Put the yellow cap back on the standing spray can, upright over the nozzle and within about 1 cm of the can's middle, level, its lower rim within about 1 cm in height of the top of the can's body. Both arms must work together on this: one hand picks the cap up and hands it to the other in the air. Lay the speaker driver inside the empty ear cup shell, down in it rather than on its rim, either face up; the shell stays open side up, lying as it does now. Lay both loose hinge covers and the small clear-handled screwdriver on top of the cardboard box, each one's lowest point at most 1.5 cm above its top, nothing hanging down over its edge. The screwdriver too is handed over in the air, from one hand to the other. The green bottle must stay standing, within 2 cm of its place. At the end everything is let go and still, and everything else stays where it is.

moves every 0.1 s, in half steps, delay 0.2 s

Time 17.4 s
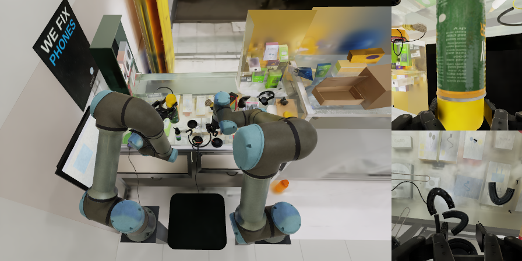C558 R527770409500600500600500510043 L462729440551501586414500551064

L502506500
L502506500
L502506500
L502506500
L502506500
L502506500
L502506500
R500502500 L502506500
R498504500 L502506500
R498506500 L502506500
R498506500 L502506500
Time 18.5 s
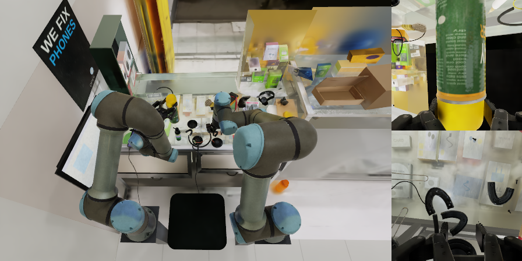C558 R528770409500600500600500510043 L462729440551501586414499551064

R498506500 L502506500
R500506500 L502506500
L502506500
R500504500 L502506500
R498504500 L502506500
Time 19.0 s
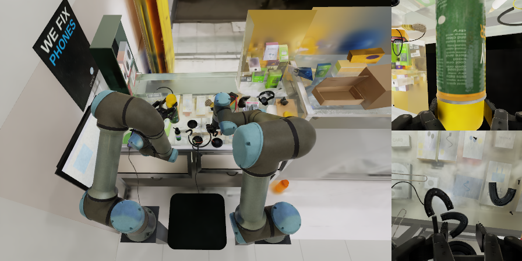C558 R527772409500600500600500510043 L462729440551501586414499551064

R498506500 L502506500
R500504498 L502506500
R500504498 L502506500
R502502500 L502506500
L502506500
